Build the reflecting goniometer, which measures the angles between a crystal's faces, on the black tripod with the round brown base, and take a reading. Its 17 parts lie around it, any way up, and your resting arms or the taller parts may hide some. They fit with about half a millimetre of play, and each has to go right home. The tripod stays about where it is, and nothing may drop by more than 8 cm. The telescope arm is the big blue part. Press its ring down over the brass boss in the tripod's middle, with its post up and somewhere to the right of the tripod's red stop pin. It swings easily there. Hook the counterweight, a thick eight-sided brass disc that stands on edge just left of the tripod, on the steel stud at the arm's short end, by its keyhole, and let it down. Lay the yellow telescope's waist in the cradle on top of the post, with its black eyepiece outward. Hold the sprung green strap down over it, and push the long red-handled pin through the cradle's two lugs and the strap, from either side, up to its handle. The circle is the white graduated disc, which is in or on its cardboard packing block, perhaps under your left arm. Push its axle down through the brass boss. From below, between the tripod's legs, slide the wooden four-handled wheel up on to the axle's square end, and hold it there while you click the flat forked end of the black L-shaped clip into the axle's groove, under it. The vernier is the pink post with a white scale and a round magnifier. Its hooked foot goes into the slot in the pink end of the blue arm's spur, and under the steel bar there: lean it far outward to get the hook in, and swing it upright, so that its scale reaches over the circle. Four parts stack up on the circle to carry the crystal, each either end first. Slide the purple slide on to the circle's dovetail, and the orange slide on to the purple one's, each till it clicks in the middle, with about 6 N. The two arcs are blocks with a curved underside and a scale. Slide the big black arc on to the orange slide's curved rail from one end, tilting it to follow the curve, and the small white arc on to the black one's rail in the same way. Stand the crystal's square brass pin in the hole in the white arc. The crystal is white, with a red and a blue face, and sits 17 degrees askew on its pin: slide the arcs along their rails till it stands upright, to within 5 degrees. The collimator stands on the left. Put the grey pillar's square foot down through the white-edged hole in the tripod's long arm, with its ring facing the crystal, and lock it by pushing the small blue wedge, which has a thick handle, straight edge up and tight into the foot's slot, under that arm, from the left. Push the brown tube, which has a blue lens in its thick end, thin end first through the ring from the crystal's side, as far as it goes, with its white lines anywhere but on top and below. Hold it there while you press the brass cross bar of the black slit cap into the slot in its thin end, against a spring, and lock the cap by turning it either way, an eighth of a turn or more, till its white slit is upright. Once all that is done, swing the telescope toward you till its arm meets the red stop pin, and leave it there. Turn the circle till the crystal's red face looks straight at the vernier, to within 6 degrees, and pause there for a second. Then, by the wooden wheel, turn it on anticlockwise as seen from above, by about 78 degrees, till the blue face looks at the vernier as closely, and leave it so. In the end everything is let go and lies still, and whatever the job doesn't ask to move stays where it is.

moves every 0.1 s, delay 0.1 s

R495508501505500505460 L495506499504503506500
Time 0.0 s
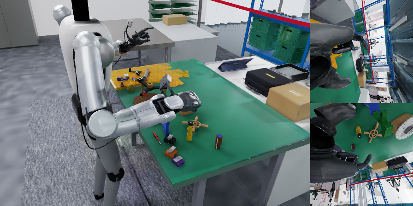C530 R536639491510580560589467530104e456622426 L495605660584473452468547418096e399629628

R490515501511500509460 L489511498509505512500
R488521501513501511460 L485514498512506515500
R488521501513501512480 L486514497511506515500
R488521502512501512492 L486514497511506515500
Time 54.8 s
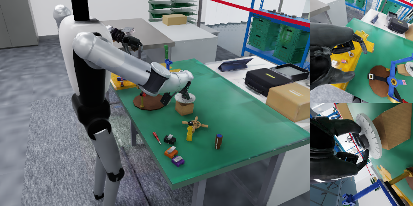C530 R545664556561576522466500594043e502604480 L475628633530570435405517475061e383627637

R500500500500500500468
R500500500500500500468
R500500500500500500468
hold
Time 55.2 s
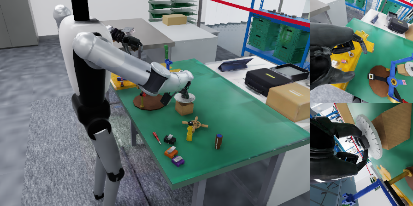C530 R545664556561576522465500594036e502604480 L475628633530570435405517475061e383627637

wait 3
R500497500
R500494500
R500491500
R501490500
R501484500
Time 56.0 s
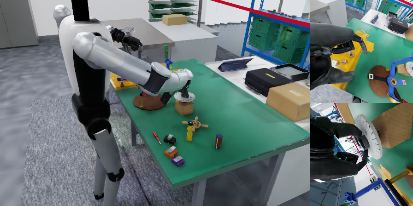C530 R545662556560577522465501594036e503603478 L475628633530570435405517475061e383627637

R501479500
R502476501
R502475500
R501474500
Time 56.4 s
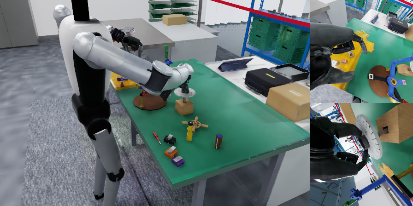C530 R545655556560577522465501594036e505600475 L475628633530570435405517475061e383627637

R502474500
R502484500
R502494500
hold
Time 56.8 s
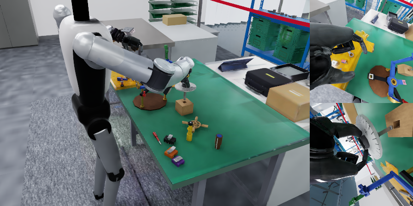C530 R545647556561576522465500594036e507597473 L475628633530570435405517475061e383627637

hold
R498477501
R496455502
R487458509
R477476514
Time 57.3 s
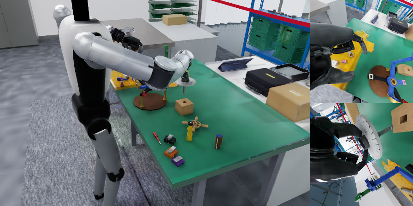C530 R543638557560577521466501594036e508594471 L475628633530570435405517475061e383627637

R470486516501498500490
R468491518
R468496519
R465499519501498500490
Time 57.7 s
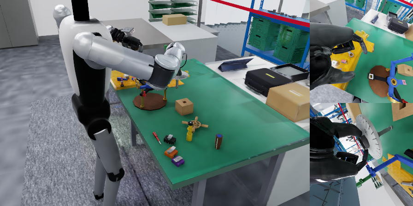C530 R533632563561576522465500594036e508593472 L475628633530570435405517475061e383627637

R465499519
R465500519501498500490
R465500519
R465499518500498500490
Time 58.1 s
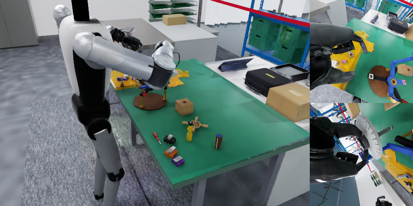C530 R519632570560576524464500593036e507596477 L475628633530570435405517475061e383627637

R465499519
R468499518501498500490
R478499512
R483499509
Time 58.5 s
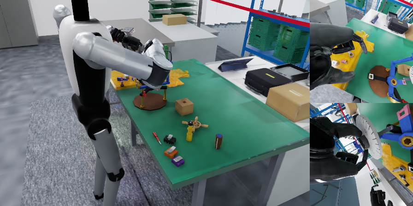C530 R507632577560576525462500592036e505598484 L475628633530570435405517475061e383627637

R484499509
R482500510501498501490
R486500508
R489499506
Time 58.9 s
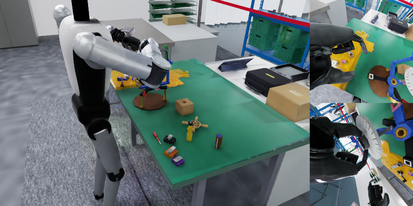C530 R501632580559576526461499592036e503599487 L475628633530570435405517475061e383627637

R492499505
R492499504
R494500503
R494500503
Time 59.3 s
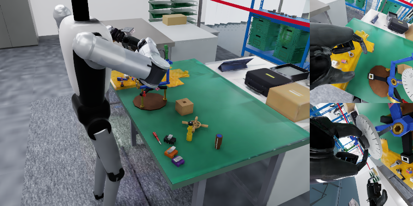C530 R498632582559577526461499592036e502600489 L475628633530570435405517475061e383627637

R494499503
R494499503
R495499503
R497499502
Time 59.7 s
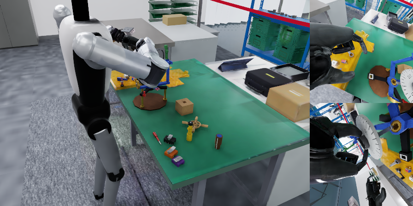C530 R496632583559577526461499592036e501600490 L475628633530570435405517475061e383627637

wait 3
R500501501
R500503502501500499490
R500505502
R500506500
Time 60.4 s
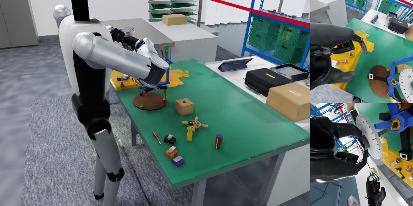C530 R496633583559576527461498592036e501601491 L475628633530570435405517475061e383627637

R501505500
R501505500
R501505500
R501506500
